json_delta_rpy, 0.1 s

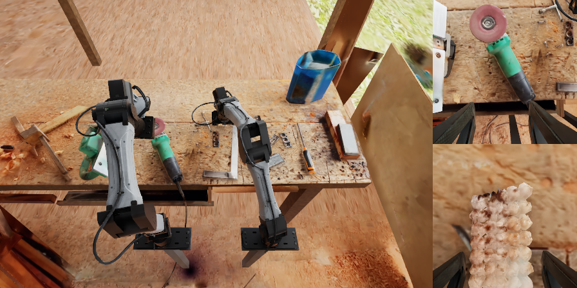R 551 -36 19, 41 0 -91, 3 -100 2, 71. L 278 243 300, 45 1 -89, -1 -100 -1, 51. Camera -184 4 918, 56 0 -83, 0 -100 1

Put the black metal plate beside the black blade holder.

{"right": {"position": {"x": -3.4, "y": 1.8, "z": 22.9}, "rotation": {"roll": 0.3, "pitch": -0.4, "yaw": -0.1}}}
